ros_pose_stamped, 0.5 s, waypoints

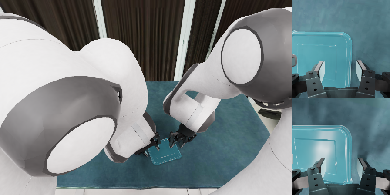R 338 -159 30, -10 31 -94, 25 -91 -33, 50. L 306 -36 36, -4 -36 -93, -31 89 -33, 50. Camera -81 -11 752, 72 0 -69, -1 -100 -1
right_pose: {position: {x: 0.3382, y: -0.1588, z: 0.0301}, orientation: {x: -0.977, y: -0.132, z: 0.032, w: 0.164}}
right_gripper: {position: 0.0495}
left_pose: {position: {x: 0.3063, y: -0.0358, z: 0.0357}, orientation: {x: 0.151, y: -0.971, z: 0.178, w: 0.049}}
left_gripper: {position: 0.0498}

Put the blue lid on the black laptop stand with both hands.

right_pose: {position: {x: 0.3394, y: -0.1569, z: 0.0253}, orientation: {x: -0.977, y: -0.139, z: 0.022, w: 0.162}}
right_gripper: {position: 0.0496}
left_pose: {position: {x: 0.3076, y: -0.0379, z: 0.0258}, orientation: {x: 0.149, y: -0.972, z: 0.175, w: 0.056}}
left_gripper: {position: 0.0500}
